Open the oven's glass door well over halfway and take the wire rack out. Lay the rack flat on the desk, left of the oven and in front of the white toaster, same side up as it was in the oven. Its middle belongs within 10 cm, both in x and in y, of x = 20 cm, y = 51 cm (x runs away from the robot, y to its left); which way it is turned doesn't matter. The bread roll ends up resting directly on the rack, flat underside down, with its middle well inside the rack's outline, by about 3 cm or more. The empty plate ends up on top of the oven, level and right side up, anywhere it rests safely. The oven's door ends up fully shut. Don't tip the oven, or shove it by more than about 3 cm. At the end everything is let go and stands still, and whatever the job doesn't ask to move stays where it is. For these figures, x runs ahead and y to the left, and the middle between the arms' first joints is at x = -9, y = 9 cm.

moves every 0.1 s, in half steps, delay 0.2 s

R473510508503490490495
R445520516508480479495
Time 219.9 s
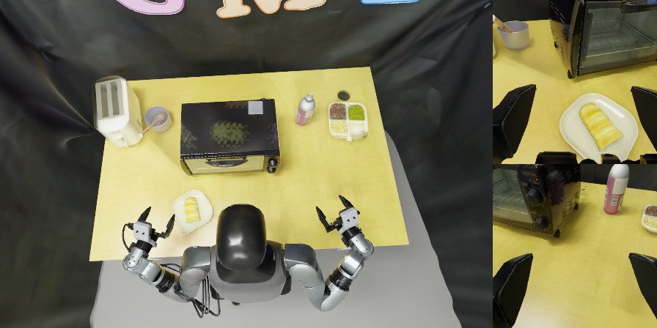C571 R572740299459528587591504542082e562740226 L433741293531526592595496469082e453750230

R449518514508480479500
R443518516508478477495
R434522519508474475495
R445516516508478481500
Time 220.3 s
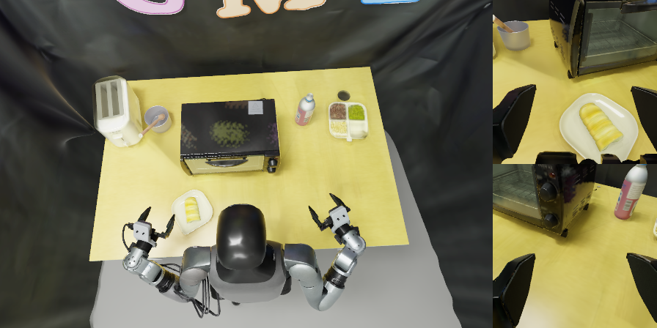C571 R565743301453530583586495550077e560742226 L433741293531526592595496469082e453750230

R441518516510478479495
R432522519510474475495
R445516516510478479500e504502506
R441518516508478479494
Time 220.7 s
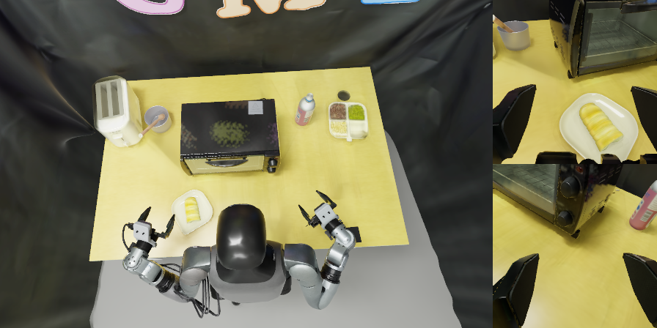C571 R555746304447533578577482560070e559743227 L433741293531526592595496469082e453750230

R431520517510474477495
R445516514508478481500
R441516512510476479495
R431520511512472475495
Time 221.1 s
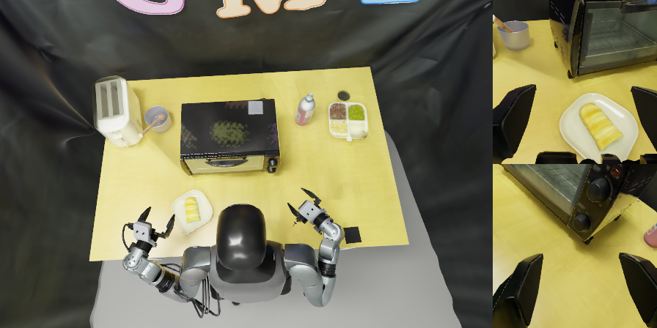C571 R545750307442537572565469569064e560744229 L433741293531526592595496469082e453750230

R419526510516466471493
R417526508518464471495
R419528504518464473493
R420526500518462473495
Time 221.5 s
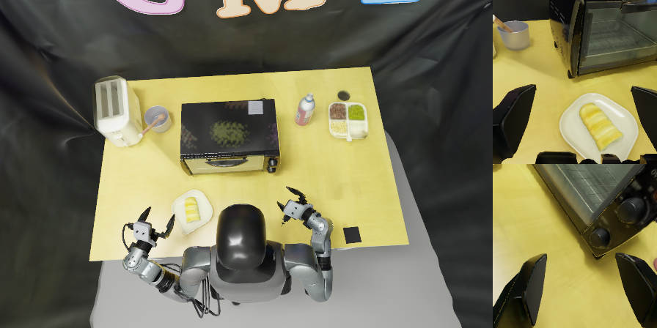C571 R534754309436542565547455576057e561745233 L433741293531526592595496469082e453750230

R422526496518462475494
R422526494518462475500
R425524490518462477495
R427524488520462477500
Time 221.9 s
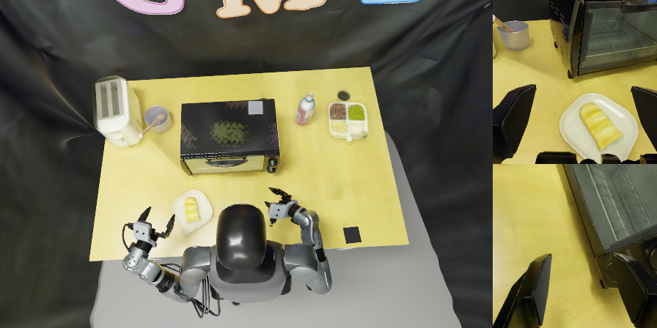C571 R521759309431546555522441578049e562747238 L433741293531526592595496469082e453750230

R429524485520462479495
R429522483522460480500
R431522481521460482500
R431520479521460482500
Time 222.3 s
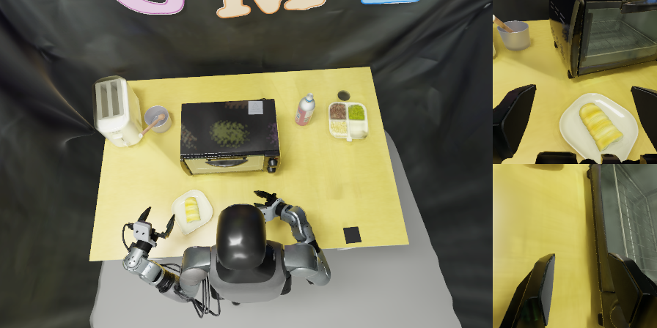C571 R509763308426551545497432573043e562749245 L433741293531526592595496469082e453750230

R434522477521460482495
R434520477521460484495
R434520475521460484494
R434518473521460484500
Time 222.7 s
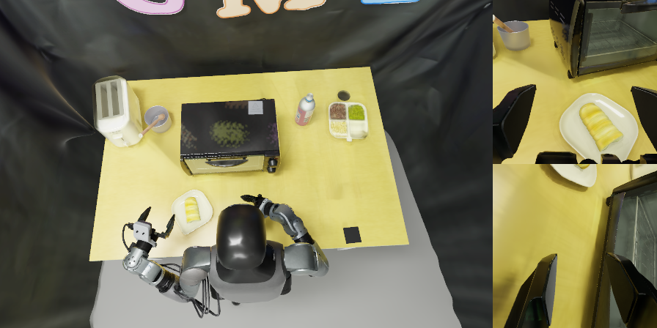C571 R499768305424556534472425560039e560750252 L433741293531526592595496469082e453750230

R434518473521458484495
R436518475521458484500
R457512481513472491500
R461510481511476493500
